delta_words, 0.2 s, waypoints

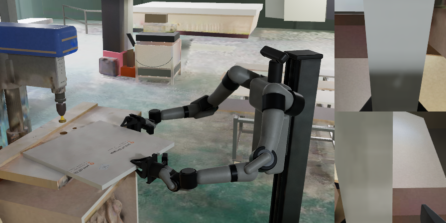R -204 697 1661, -59 -3 -80, 2 -100 2, 42. L -131 709 1352, -87 1 50, 1 100 -1, 18. Base. Camera 718, 0 34 94, 100 0 0

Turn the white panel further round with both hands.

R right 1 down 4 away 1 tipaway 1 cw 1 open 8 L right 0 tipaway 0 close 18 B500500500
